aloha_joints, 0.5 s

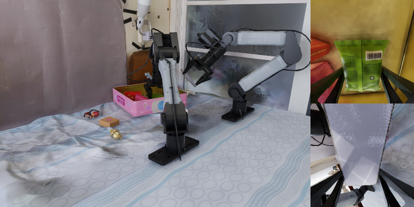R joints 17 41 39 -48 -19 69, 192 -113 168, 49 49 -72, -52 -50 -69, 76. L joints -40 139 122 -68 -2 -18, 376 -85 39, 8 -3 -100, -37 -93 0, 78. Camera -494 851 455, 65 -69 -33, -73 -69 0
[-0.707, 2.423, 2.122, -1.191, -0.033, -0.322, 0.80, 0.294, 0.710, 0.682, -0.838, -0.339, 1.211, 0.77]

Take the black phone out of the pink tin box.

[-0.707, 2.428, 2.122, -1.191, -0.033, -0.322, 0.79, 0.294, 0.710, 0.682, -0.838, -0.339, 1.211, 0.35]
